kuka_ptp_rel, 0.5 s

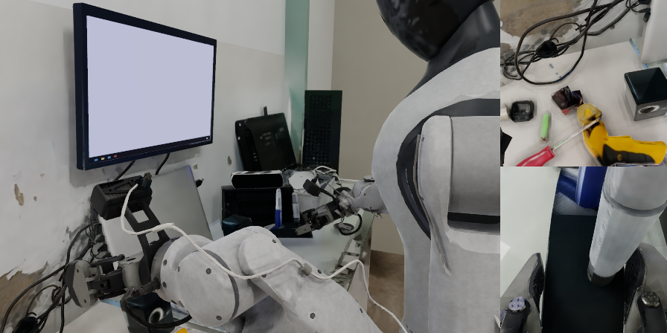R joints -120 -56 116 -120 -50 -28 26, 375 -328 47, 81 40 -42, 44 -90 0, 58. L joints 84 -84 -122 -127 50 -31 -63, 459 342 219, 93 -27 -26, -27 -96 1, 120. Camera 73 728 477, 39 -90 -21, -92 -40 0

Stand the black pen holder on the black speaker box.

R: PTP_REL {A1 -0.39, A2 5.15, A3 10.86, A4 -8.00, A5 16.06, A6 2.96, A7 13.06}
R: GRIP(40.7)
